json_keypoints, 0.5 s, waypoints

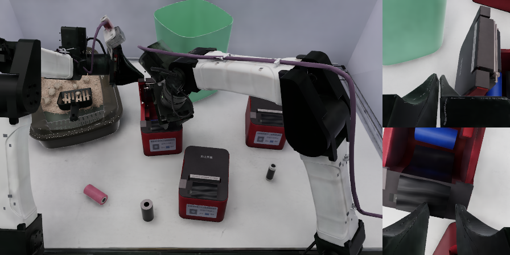R 343 35 113, 52 17 -84, 31 -95 0, 31. L 502 128 138, 27 -95 -18, -96 -28 2, 0. Camera -243 3 699, 69 -2 -72, -1 -100 2
{"right": {"points": [280.9, 14.4, 213.5, 335.0, 58.8, 112.9, 350.8, 10.9, 112.9]}, "left": {"points": [469.6, 241.3, 159.4, 492.3, 125.0, 138.1, 511.5, 130.6, 137.8]}}

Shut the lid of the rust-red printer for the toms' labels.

{"right": {"points": [279.6, 10.7, 190.1, 329.7, 47.5, 84.5, 344.6, 0.0, 86.8]}, "left": {"points": [405.2, 222.7, 163.0, 431.0, 107.2, 140.8, 450.1, 113.3, 140.5]}}
